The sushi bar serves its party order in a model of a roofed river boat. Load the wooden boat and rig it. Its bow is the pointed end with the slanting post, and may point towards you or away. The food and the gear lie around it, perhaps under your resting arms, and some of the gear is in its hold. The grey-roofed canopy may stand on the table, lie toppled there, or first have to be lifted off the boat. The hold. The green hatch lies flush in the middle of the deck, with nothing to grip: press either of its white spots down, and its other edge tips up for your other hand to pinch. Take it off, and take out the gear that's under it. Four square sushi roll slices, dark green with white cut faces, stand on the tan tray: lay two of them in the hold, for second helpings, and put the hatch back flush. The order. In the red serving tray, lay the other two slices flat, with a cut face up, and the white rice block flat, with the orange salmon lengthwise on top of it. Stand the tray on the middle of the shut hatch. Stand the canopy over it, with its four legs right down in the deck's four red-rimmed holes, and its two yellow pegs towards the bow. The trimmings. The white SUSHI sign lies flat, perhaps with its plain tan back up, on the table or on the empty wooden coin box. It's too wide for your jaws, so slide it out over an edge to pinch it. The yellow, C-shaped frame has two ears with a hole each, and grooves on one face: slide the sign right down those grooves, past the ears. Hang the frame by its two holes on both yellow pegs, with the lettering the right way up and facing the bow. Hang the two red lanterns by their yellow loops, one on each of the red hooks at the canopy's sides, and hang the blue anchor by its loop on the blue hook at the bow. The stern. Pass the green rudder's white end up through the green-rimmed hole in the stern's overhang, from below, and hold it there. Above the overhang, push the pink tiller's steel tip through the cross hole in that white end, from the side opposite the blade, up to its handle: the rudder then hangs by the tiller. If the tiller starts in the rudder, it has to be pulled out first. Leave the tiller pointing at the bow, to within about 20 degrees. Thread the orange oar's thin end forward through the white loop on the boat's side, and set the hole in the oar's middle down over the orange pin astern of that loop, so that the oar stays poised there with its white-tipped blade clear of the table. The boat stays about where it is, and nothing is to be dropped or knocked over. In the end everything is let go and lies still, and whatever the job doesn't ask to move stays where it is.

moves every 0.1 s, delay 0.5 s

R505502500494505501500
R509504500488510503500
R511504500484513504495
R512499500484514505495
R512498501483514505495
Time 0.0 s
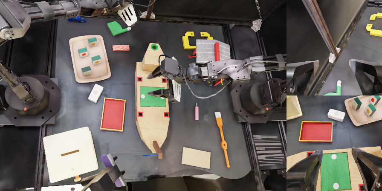C569 R531674320424565500500500600053 L521669402559557557446475581053

R513498500484513506500
R514499500484513506500
R514498500483513506500
R513499500485512505495 L502501485497502503488
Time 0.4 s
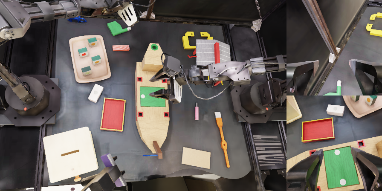C569 R535678320424565500513515598050 L521669402559557557446475581053

R512498500486511504495 L505500470494503506488
R509497500488509504500 L507498463494505506493
R509498500489508504500 L508492459494506506486
R509498500489508504500 L506489459494505506487
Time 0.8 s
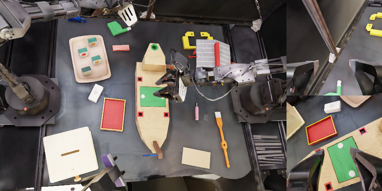C569 R540680321421562500528537589047 L521669402559557557446475581053

R509499499489507504500 L505489460494505506492
R510499499489507504495 L508488459494505505488
R510500498489506504495 L508490459493505505489
R511499498490505503500 L506491459493506506494
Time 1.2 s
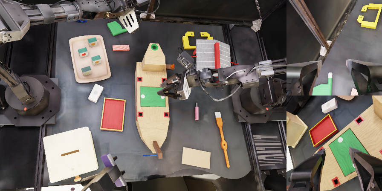C569 R544681321420560500539552576043 L523672393556566550451477584039

R511499498490505503500 L506493458493506507491
R511500499490506503500 L507494457494507507491
R511501499490506503500 L507495458494507507494
R511501499489507504495 L508498458494507507500
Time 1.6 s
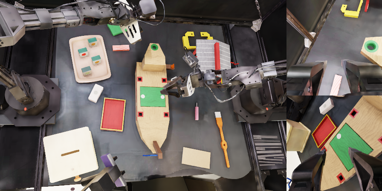C569 R547682321419558501546563563041 L524673381552575541458480589025

R510500500489507504495 L508502460494507508500
R510500499489507503500 L509506459494507509500
R511501500489507503500 L510508460494506510500
R511501498488506503500 L510510459494506510500
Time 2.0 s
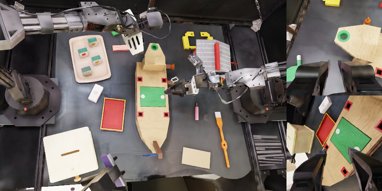C569 R551683321417556499549574546039 L526674364546584528468486594011

R512502498488506503500 L510511460495507509500
R512502499489505503495 L509513461495507509491
R512502499489506503495 L509514462496507509491
R511502499490505502500 L510513465496506509500
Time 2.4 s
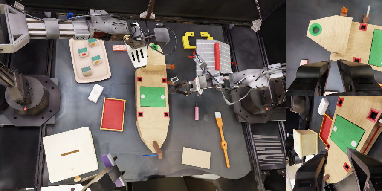C569 R555684321416554499551581529035 L528677350537591518477490597009

R508501500493503501500 L508507476498504506500
R505501501 L507505481498503504500
R502501500 L506505483499502503500
L506504482499502503500
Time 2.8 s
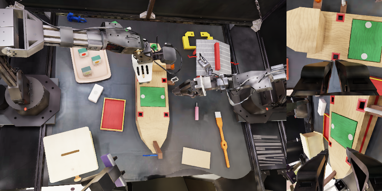C569 R559685320414551498551585509032 L530683337526596508487495599001

L506502483499503502500
L505501486499502502500
L505500489499502501500
L505499491499501501500
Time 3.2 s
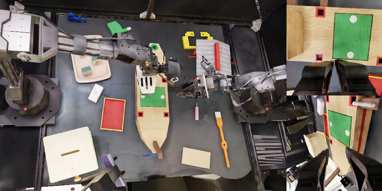C569 R562685320414551497551586500030 L532688329517598504493497600000

L504499491499501501500
L504500491499502501500
L505499491
L506497493
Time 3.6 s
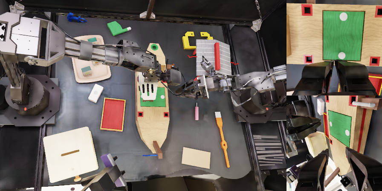C569 R562685320414550497550586500030 L532691324513599502495499600000

L505495496
L504494497
L504494498
L504494498
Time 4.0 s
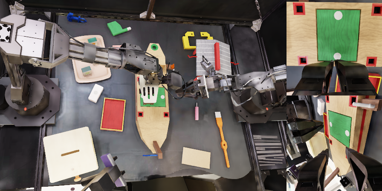C569 R562685320414550497550586501030 L533693321510599501497500600000

L504494498
L505493498
L504494498
L504494498
L504494499
L504494498
L504494498
L504494499
L503495498
L504494498
L503501498
L503507498501500499500
L502510497
L499510497
L499508498
L500507498
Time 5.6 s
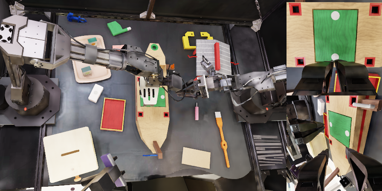C569 R562685320414550497550586501030 L533693320510600500497500600000

L500506498
L501506498
L500506498
L500505498
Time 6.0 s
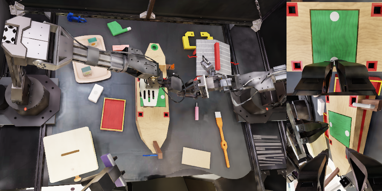C569 R562685320414550497550586501030 L534697320510599501497500600000

L499502499
L500500498
hold
L500501500
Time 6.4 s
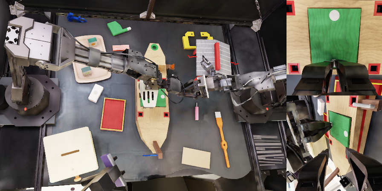C569 R562685320414550497550586501030 L534700320510599501497500600000

hold
hold
hold
hold
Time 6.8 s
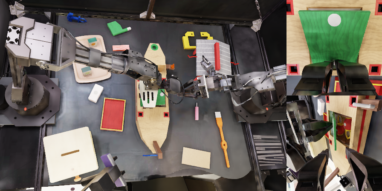C569 R562685320414550497550586501030 L534700320510599501497500600000

R487505500501501500500
R476508500502502501500
R474505498
R476505495
R478505496500500501500
R480504497
R485501496
R488500497500500501495
R488499497500500502495
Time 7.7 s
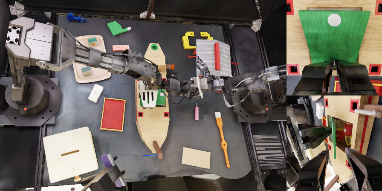C569 R557689321414551500551586501030 L534700320510599501497500600000

R488500497
R488500497
R490497496
R493497497
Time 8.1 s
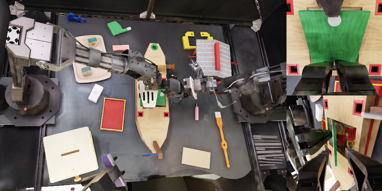C569 R552692321414551501551586501029 L534700320510599501497500600000

R494495497
R497497496
R499497497500500500500
R499498496
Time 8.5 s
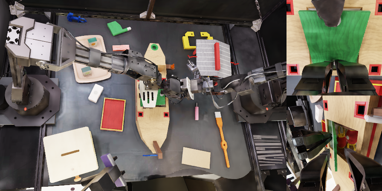C569 R550693321414551502551586501026 L534700320510599501497500600000

R499498496
R499497496499499500474
R498496496500499501474
R498496497500499501487
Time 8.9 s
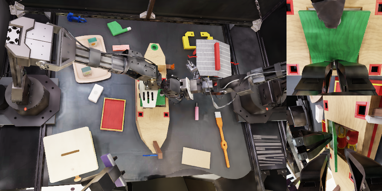C569 R549694321414551502551586501026 L534700320510599501497500600000

R498496497500499501495
R498496497
R498496496
R498496496
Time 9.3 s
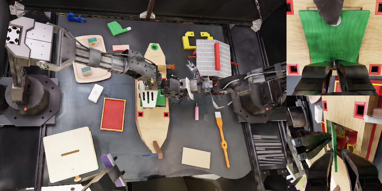C569 R550694321414552502552586501013 L534700320510599501497500600000

R498496497
R498496496
R498496497
R498496496
R498496497
R498497497
R498497497
R498497496
R499497497
R499497497
R498497496
R499497497
R498497497
R498497497
R498496497
R498497496
R498497497
R498497497
R498497496
R498496496
R499497496
R499497497
R499497497
R499497496
R498497497
R498497497 L491488500500501500514
R499497497 L484476500500500500507
R506491497 L475470499500500500512
R513486496 L471469499500500499508
R519481496 L470472499500500498519
R521480496 L470473498500501499514
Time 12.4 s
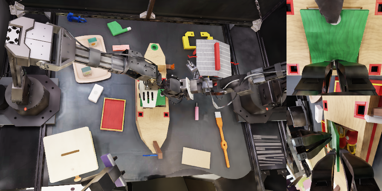C569 R549694321414551502551586501005 L533700320510599501497500600001

R523479495 L470474499500500499520
R524479494 L469475498500501499513
R528477493 L480483498500500499507
R533477493 L490490498
